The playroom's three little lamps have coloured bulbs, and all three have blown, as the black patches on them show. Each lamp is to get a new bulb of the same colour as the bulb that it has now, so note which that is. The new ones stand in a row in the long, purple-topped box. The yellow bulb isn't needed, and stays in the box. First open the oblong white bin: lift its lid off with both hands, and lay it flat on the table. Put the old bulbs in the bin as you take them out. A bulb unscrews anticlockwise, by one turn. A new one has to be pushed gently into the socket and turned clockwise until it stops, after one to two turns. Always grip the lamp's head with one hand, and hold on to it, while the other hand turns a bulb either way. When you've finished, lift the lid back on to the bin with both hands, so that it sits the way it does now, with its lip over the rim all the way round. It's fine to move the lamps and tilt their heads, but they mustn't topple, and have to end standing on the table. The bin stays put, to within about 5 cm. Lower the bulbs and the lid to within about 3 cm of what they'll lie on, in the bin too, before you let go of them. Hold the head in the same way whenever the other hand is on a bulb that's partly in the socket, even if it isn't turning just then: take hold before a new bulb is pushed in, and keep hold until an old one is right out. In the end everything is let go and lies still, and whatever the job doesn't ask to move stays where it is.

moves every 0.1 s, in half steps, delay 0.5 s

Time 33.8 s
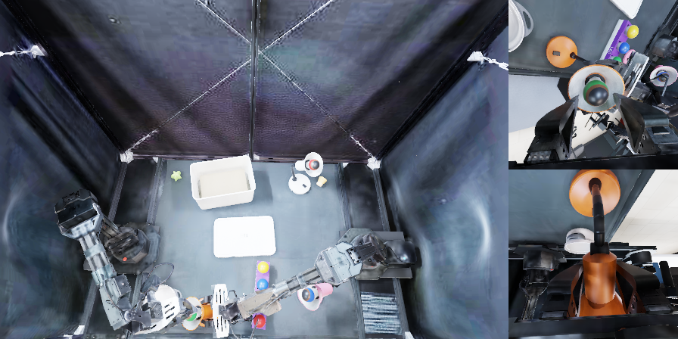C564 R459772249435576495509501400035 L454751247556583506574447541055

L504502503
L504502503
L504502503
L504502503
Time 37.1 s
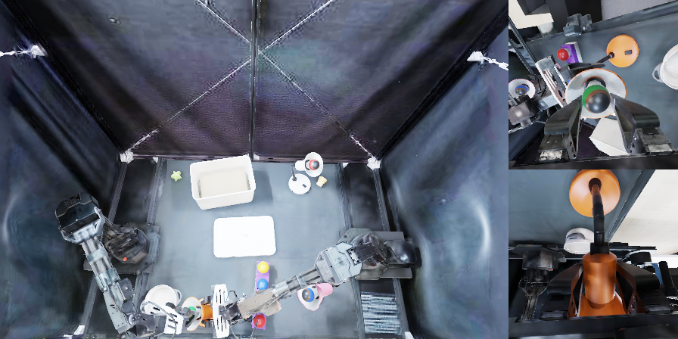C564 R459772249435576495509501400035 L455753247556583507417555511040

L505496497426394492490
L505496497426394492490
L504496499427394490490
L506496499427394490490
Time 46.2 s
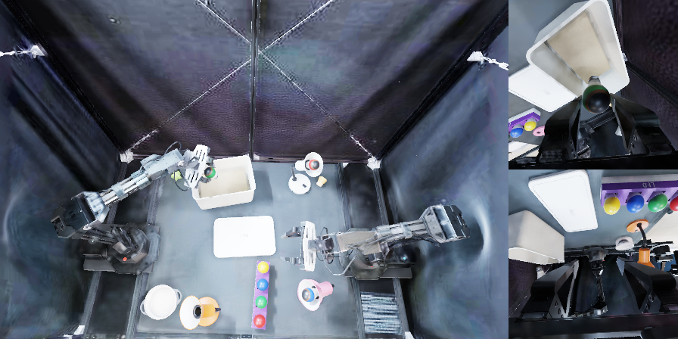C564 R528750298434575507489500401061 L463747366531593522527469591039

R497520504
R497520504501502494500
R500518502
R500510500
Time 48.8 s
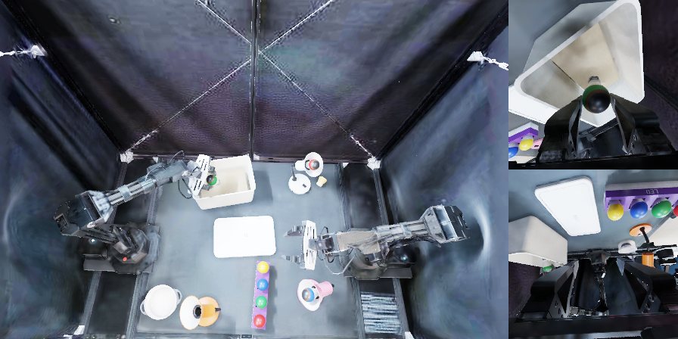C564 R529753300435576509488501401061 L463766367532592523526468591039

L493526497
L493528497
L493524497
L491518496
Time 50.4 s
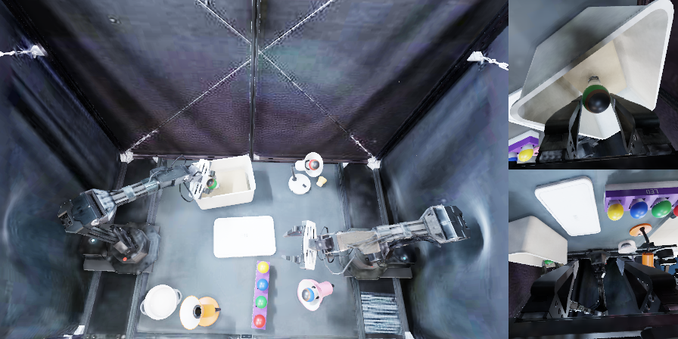C564 R529753300435576509488501401061 L462774367531593522526470592039

L500500500500498500514
L500500500500500500514
L500500500502500500511
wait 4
L502486500
L502474498
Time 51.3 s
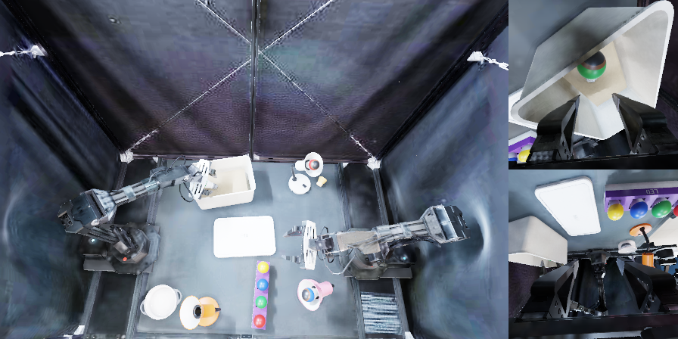C564 R529753300435576509488501401061 L462774367531593522526469592051

L505444497500502500500
L509418498502506500500
L516414483504512503500
L519420467505520507500
L526444450505524507500
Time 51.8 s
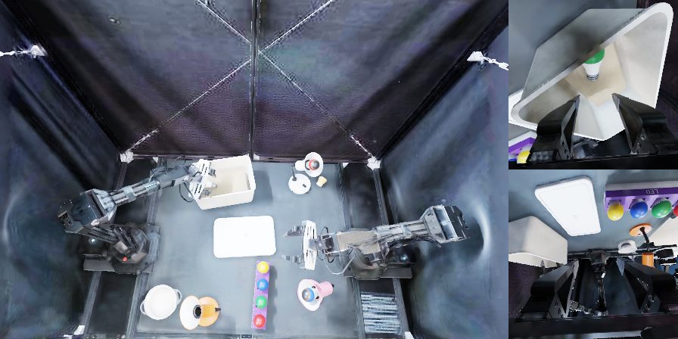C564 R529753300435576509488501401061 L462774367530593522526470592051

L529464445505522507500
L530482443505522507500
L530490441503522507500
L532494441503520507500
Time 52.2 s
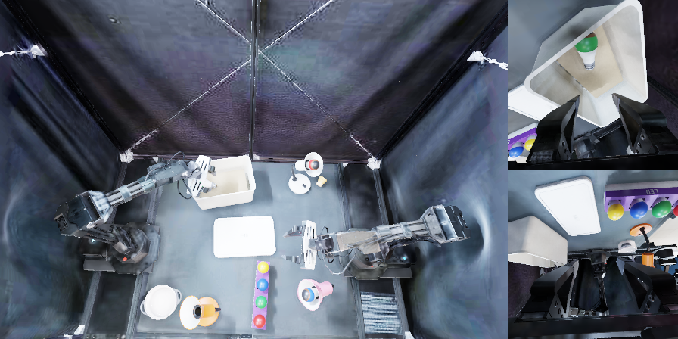C564 R529753300435576509488501401061 L462763364528594521530471591051

L532496441503520507500
L532502441502520509500
L532504441502520509500
L532506441503520507500
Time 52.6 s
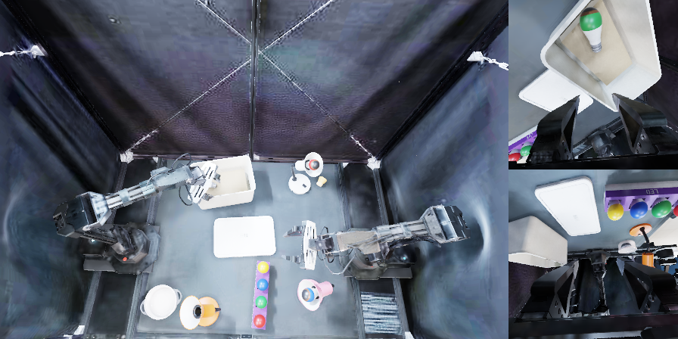C564 R529753300435576509488501401061 L467759354526595519544471585051

L532506441501520506500
L532504441501520506505
L530504441503518507505
L530504439503520507500
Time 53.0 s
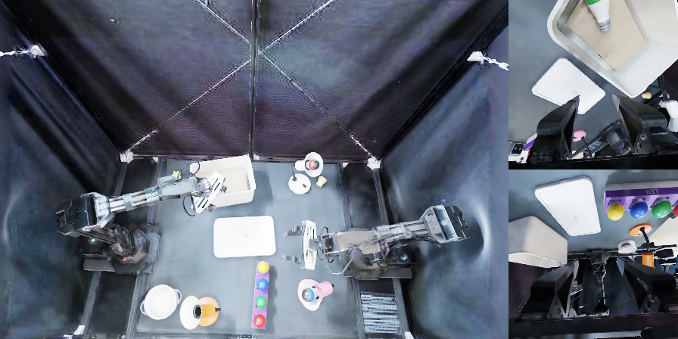C564 R529753300435576509488501401061 L472759343523596517556473578051

L532502439501520506500
L532502441501520506500
L532502441501520506500
L530504439501522506500
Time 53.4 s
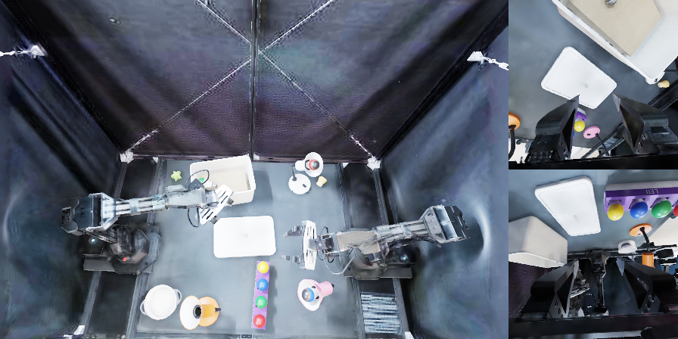C564 R529753300435576509488501401061 L476761332521597514566475571054

L530504439501522506500
L533502437501522506500
L533502437499522506500
L531502437499522506500
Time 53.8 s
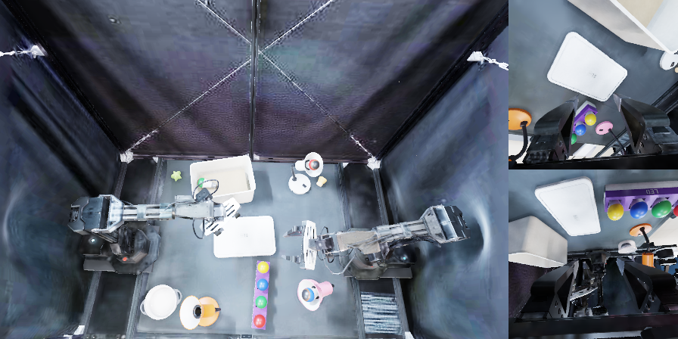C564 R529753300435576509488501401061 L481762321518598513575478562056

L530502439499522506500
L531502437499522506500
L531500437499522504500
L531500435499522504500
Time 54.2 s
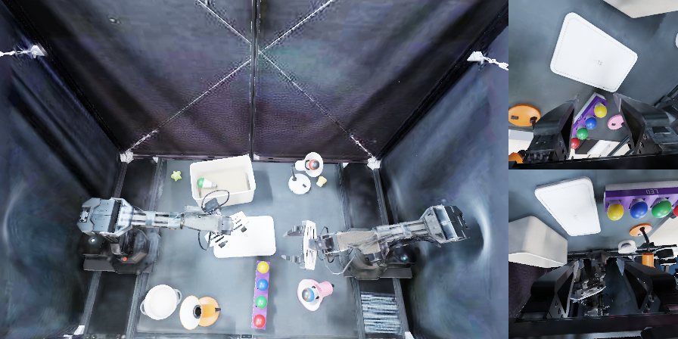C564 R529753300435576509488501401061 L486764311515598511583482552056

L531500435497522504500
L531502435497522506500
L531500437497522506500
L531500437497522504505
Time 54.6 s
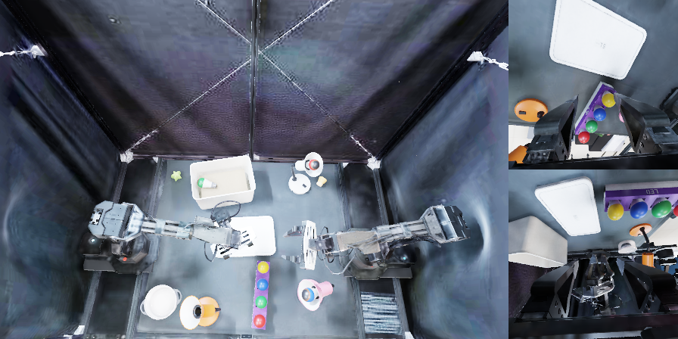C564 R529753300435576509488501401061 L491766300511599508590486541056

L531498435497522504505
L529498434497522504500
L529498434497522504500
L529496436497520504500
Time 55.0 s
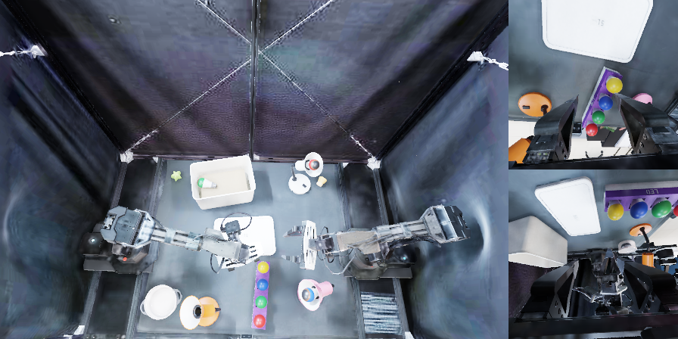C564 R529753300435576509488501401061 L496768289508599506595490529056

L529494434496522501500
L527494436496522501500
L526494442496520501500
L519492455498514502500
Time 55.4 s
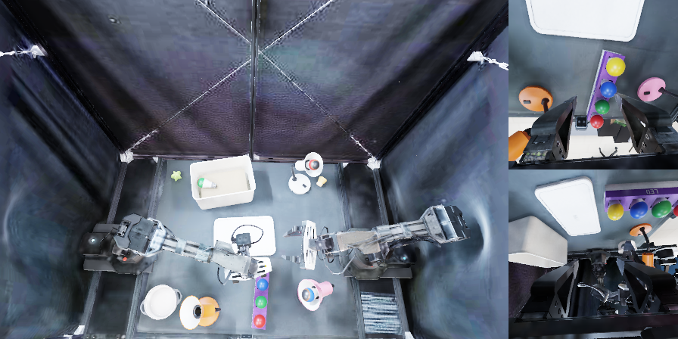C564 R529753300435576509488501401061 L501770278505600504598494517060

L517490465498512500500
L516488470496510499500
L514488472496510499500
L510486478498508500500
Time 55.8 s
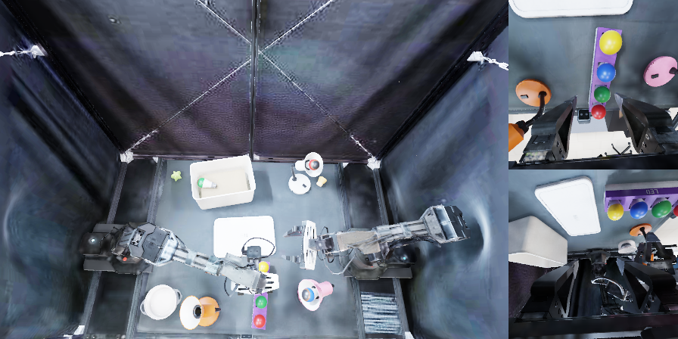C564 R529753300435576509488501401061 L505772267503600502600497504060

L508486479498508500500
L507484483498506498500
L507484485496506497500
L507484483496506497500
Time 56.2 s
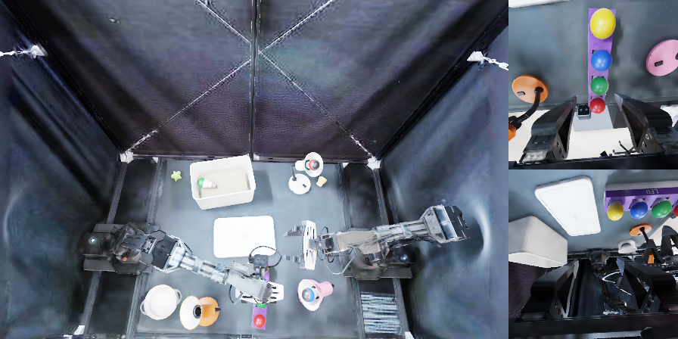C564 R529753300435576509488501401061 L508773261501600501600499498060

L507484483496506497500
L505484485498506498500
L504484491
L503482494
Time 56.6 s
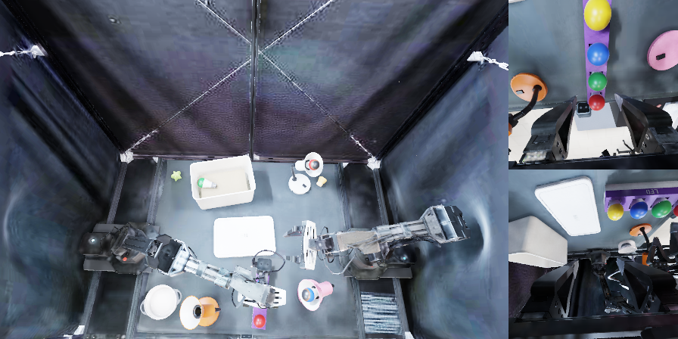C564 R529753300435576509488501401061 L509773258500600501600501494060

L501482496
L501480496
L502480498
L502482498
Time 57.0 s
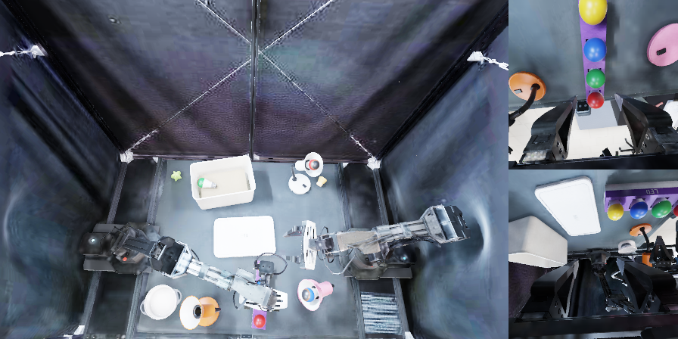C564 R529753300435576509488501401061 L510774256499600500600501492060

L500486498
L500488498
L500490498
L500490500
L500490500
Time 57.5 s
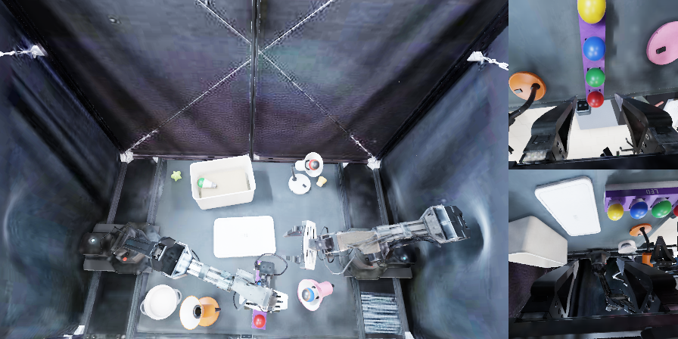C564 R529753300435576509488501401061 L510773256499600500600501491060

L500494500
hold
hold
hold
L502510502
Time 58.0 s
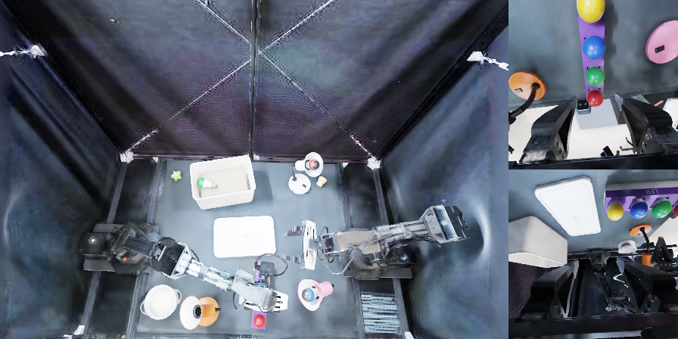C564 R529753300435576509488501401061 L510772255500600500600500491060

L502520502
L503540505
L503556507
L502560509
L502556509
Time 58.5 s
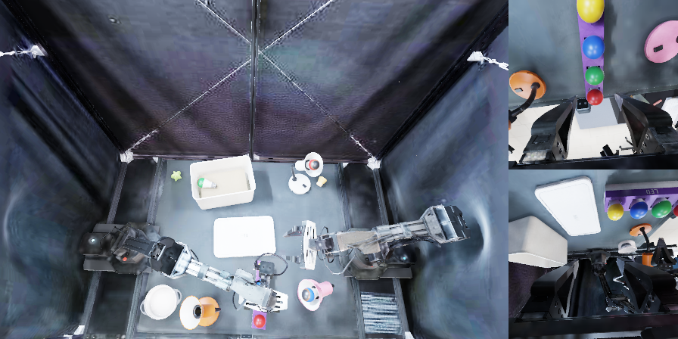C564 R529753300435576509488501401061 L510772255500600500600500491060

L500542508
L498538508
L498536508
L498532510
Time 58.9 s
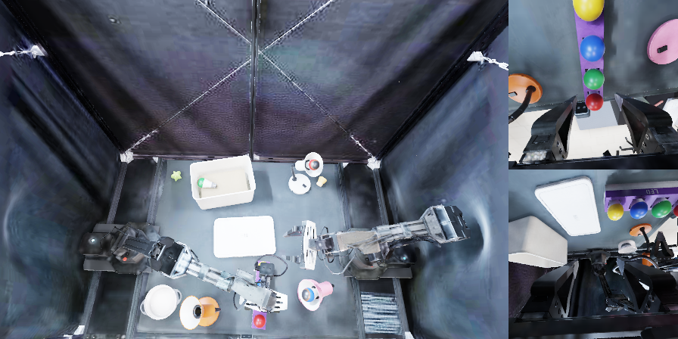C564 R529753300435576509488501401061 L511778255501600499600499490060

L498530508
L498528508
L498528508
L498530508
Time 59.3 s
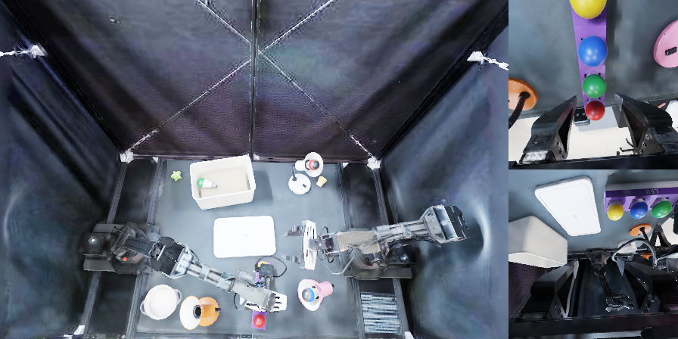C564 R529753300435576509487501401061 L511784255501600499600499490060

L498530508
L497528507
L496524509
L497522507
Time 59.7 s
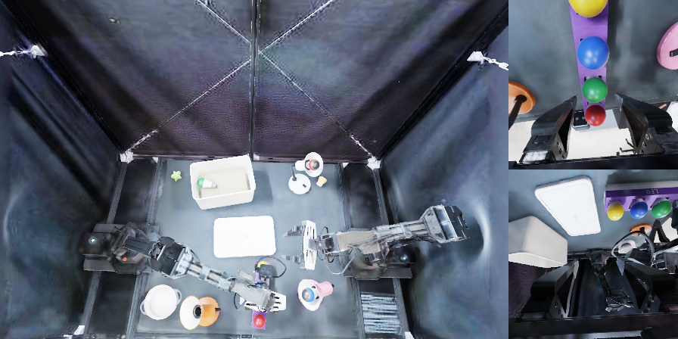C564 R529753300435576509487501401061 L511787255502600499600498490060

L497520507
L497520507
L498520510
L497520507
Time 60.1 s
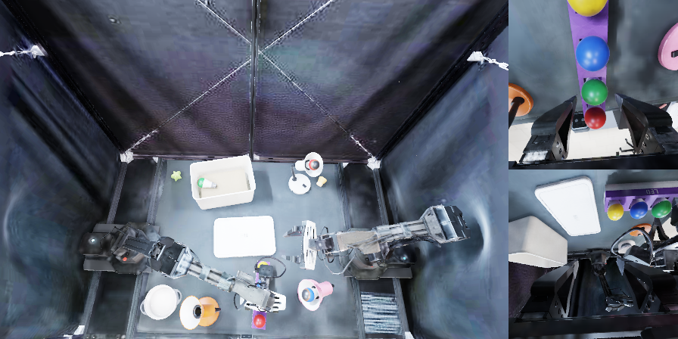C564 R529753300435576509487501401061 L511788255502600499599498490060

L497516506
L499510506
L501506504
hold
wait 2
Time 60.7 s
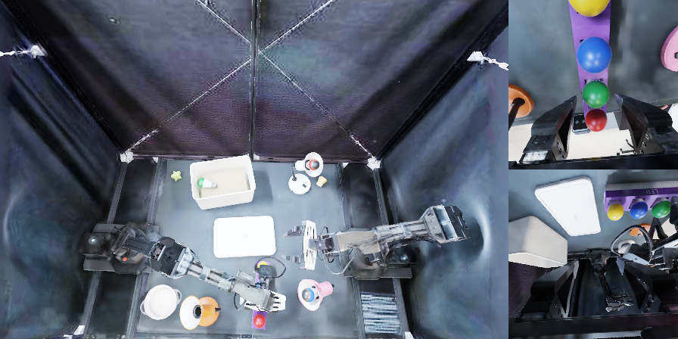C564 R529753300435576509487501401061 L511790255501600499600499490060

hold
hold
hold
L500498498500500500460
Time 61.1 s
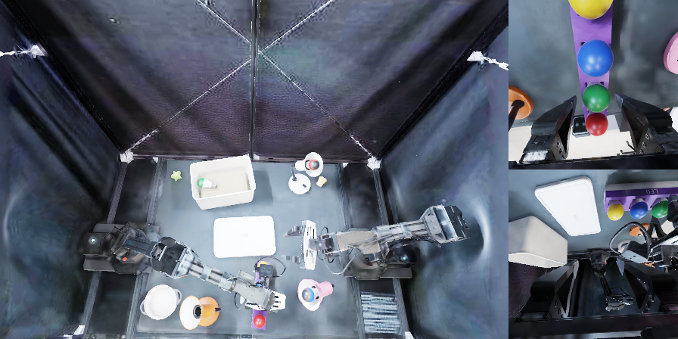C564 R529753300435576509487501401061 L511791256500600500600500491060

L500498500500500500460
L500498498500500500460
L500498500500500500461
L500498498498500500461
L500500500500500500461
L500490500
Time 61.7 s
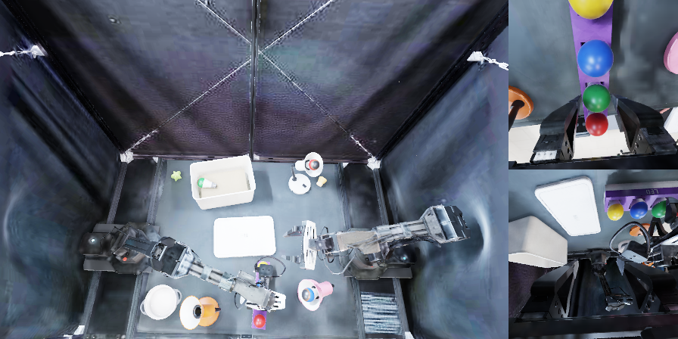C564 R529753300435576509487501401061 L511791256500600500600500491044

L500480500
L502462498
L500448500
L500434500
L498426500499498496490
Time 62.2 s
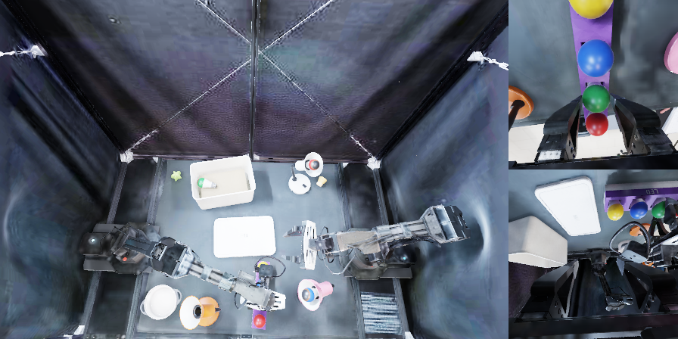C564 R529753300435576509487501401061 L511791256500600500600500491041

L492416500500496492490
L487404502500494488490
L489404502499494485490
R495498495 L482406497499494485490
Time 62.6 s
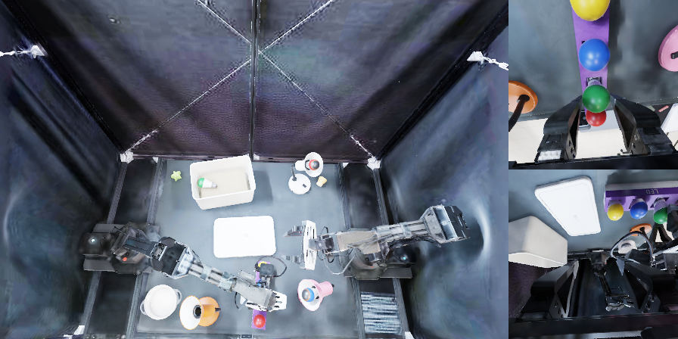C564 R529753300435576509487501401061 L511785256499600500600501491041

R489496492500498500500 L475408493499492485490
R486492487 L469406494501492486490
R488490489 L474436495500496490490
R481486484498498500500 L474436495500494488490
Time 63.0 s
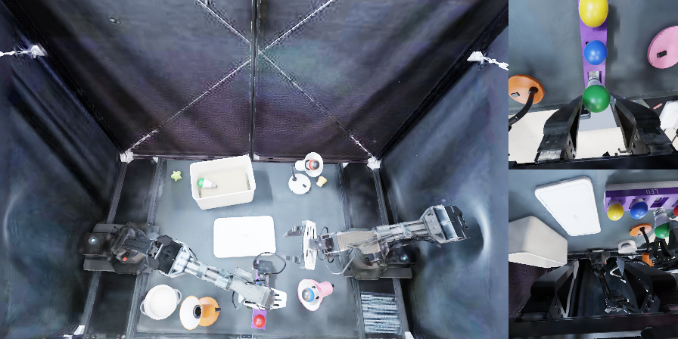C564 R529753300435576509487501401061 L510774257502600501600498493041

R474484479498498498500 L470428496500492488490
R469480472498496500500 L466414495501492486490
R478482479 L473438495500496490490
R476484477500498502500 L471440494500494490490
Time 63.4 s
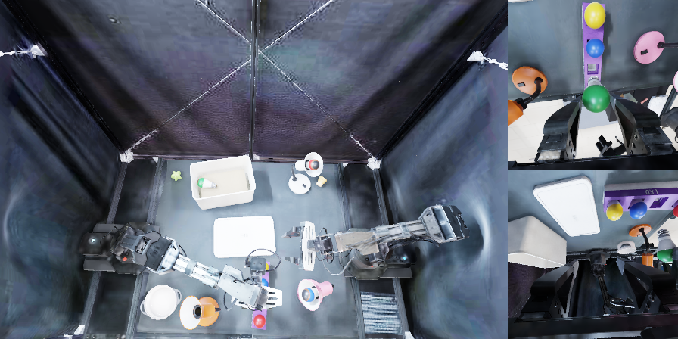C564 R528753299436576508488501401061 L507760257510600501599490497041

R470482474500498500500 L465436493500492488490
R465480469 L457424492501492486490
R460478464498496500500 L447424488499494485490
R455478459498494500500 L441432491499492485490
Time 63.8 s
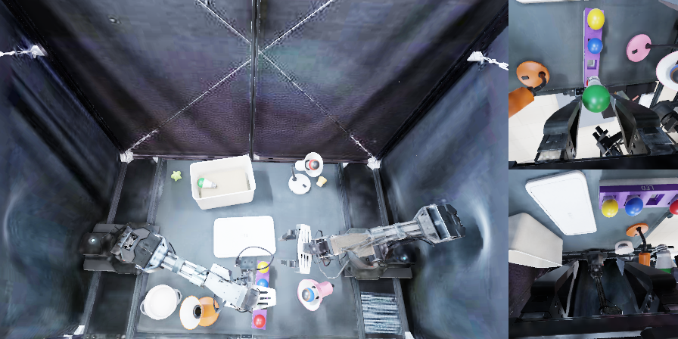C564 R525752296437577507490501401061 L503749256516599502599484501041

R467482469 L454454493500494490490
R464484466500496500500 L453466493500496490490
R457484461500496500500 L449474492502494492490
R450484454498494500500 L441476489500494490490
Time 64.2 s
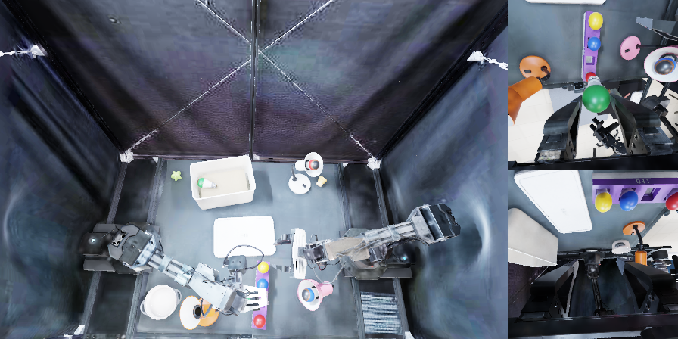C564 R520750292438578507491501400061 L498738255523597502597477506041

R448482451498494500500 L435484487500496490490
R448484453498496500500 L433492487500496488490
R448486451500494500500 L433496487500494490490
R448486451498494500500 L433500487500494490490
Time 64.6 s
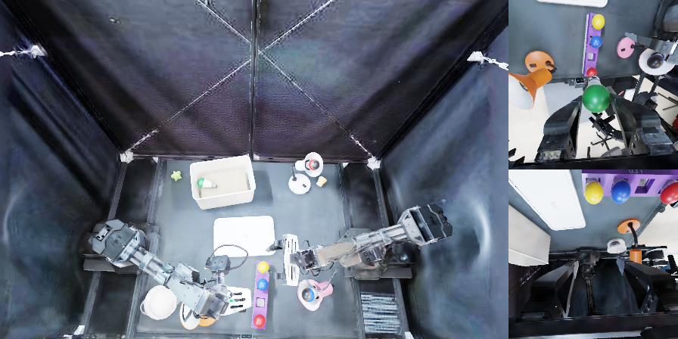C564 R513749286439579505494501400061 L489729254529596503595470510041

R451486450498494500500 L435506489500496490490
R450486452498494500500 L435510487502496490490
R451486450498494502500 L435512487502496490490
R449486449498494502500 L435514489502496490490
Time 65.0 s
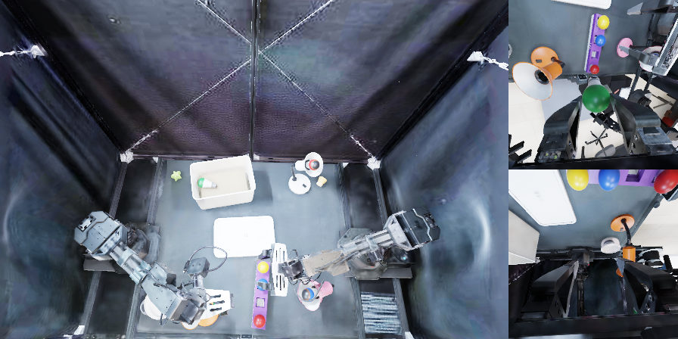C564 R504749278441581503497502400061 L478726252536593504592464514041

R451490450498494502500 L437516490502496490490
R450492452498494500500 L437520488502496490490
R452494452498492500500 L437524488502496490490
R454494454500492502500 L441528489502496490490
